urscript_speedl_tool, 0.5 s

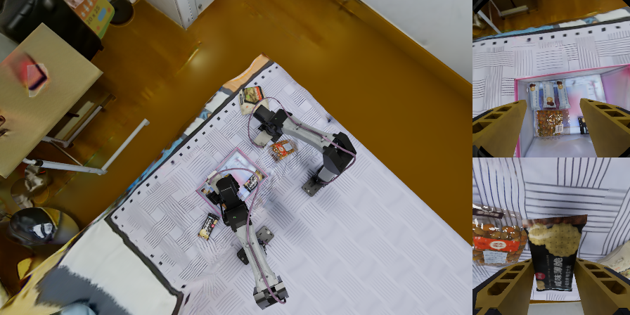R 157 1010 240, -2 100 3, -76 -3 65, 51. L -77 906 -9, -41 83 39, 75 5 66, 78. Camera 1085, 0 99 12, 100 0 0

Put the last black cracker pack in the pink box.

speedl(in_tool([0.084, 0.009, -0.074, -0.16, 0.00, 0.01]), a=5) # right
rq_move(123) # right
speedl(in_tool([-0.045, -0.070, -0.023, -0.28, -0.05, 0.37]), a=5) # left
rq_move(45) # left
